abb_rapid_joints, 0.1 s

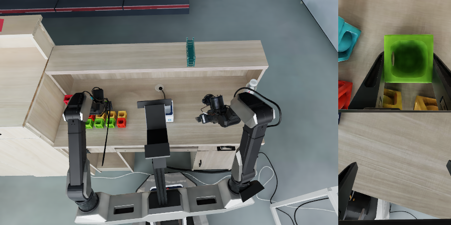R joints 14 95 -26 -30 -2 -1, 326 -256 140, 54 18 -82, 22 -97 -6, 106. L joints -4 135 -76 -20 7 -8, 523 317 26, 58 6 -81, 11 -99 1, 44. Camera -190 -30 1108, 50 -3 -87, -10 -99 -2
T_ROB_R: MoveAbsJ [14.1,95.0,-25.9,-30.3,-1.7,-1.2], vmax, fine, tool0;
T_ROB_R: g_MoveTo 106.0;
T_ROB_L: MoveAbsJ [-4.1,134.9,-76.1,-19.9,6.8,-8.4], vmax, fine, tool0;
T_ROB_L: g_MoveTo 43.9;

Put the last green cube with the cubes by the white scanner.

T_ROB_L: MoveAbsJ [-4.1,134.5,-76.0,-19.6,6.8,-8.4], vmax, fine, tool0;
T_ROB_L: g_MoveTo 30.2;
